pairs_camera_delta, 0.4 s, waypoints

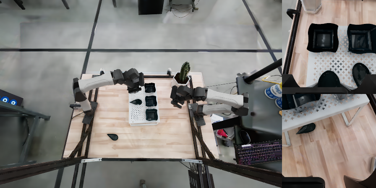R 278 65 957, -49 20 85, 29 -88 38, 72. L -51 -34 931, 52 27 81, 7 93 -36, 46. Camera 1051, 0 -39 -92

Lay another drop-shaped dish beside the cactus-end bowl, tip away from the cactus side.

R: position x=+12 y=+0 z=+4 rotation rx=+0.5 ry=-0.4 rz=+3.1 grip=+1 | L: position x=+10 y=-7 z=+3 rotation rx=+0.0 ry=-0.4 rz=-0.2 grip=-12
